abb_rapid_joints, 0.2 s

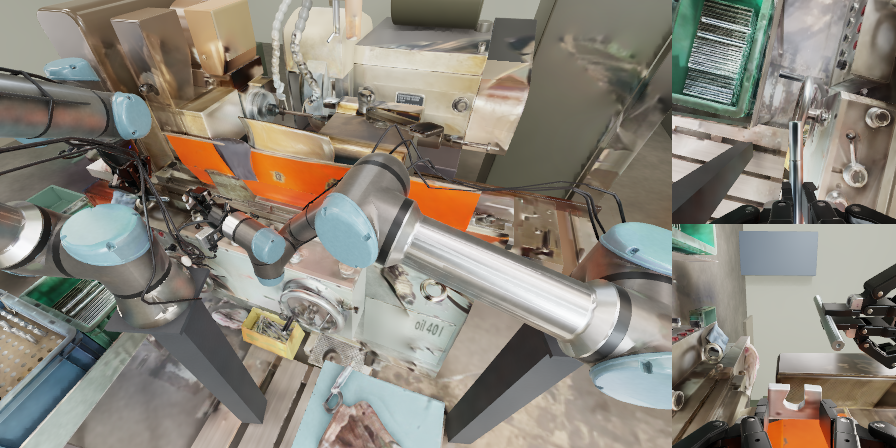R joints 157 -9 57 -229 -99 90, 289 467 339, 54 84 0, 0 0 100, 46. L joints 89 -117 147 -120 -90 93, 249 565 386, 0 0 -100, 100 -7 0, 11. Camera -330 1 887, 70 8 -71, 8 -100 -4
T_ROB_R: MoveAbsJ [156.8,-8.8,57.4,-228.6,-99.3,90.0], vmax, fine, tool0;
T_ROB_R: g_MoveTo 45.6;
T_ROB_L: MoveAbsJ [89.0,-116.7,147.0,-120.2,-89.8,93.0], vmax, fine, tool0;
T_ROB_L: g_MoveTo 11.3;

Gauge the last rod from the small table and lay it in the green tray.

T_ROB_R: g_MoveTo 5.2;
T_ROB_L: MoveAbsJ [101.9,-104.0,146.5,-132.3,-89.8,87.4], vmax, fine, tool0;
T_ROB_L: g_MoveTo 0.4;
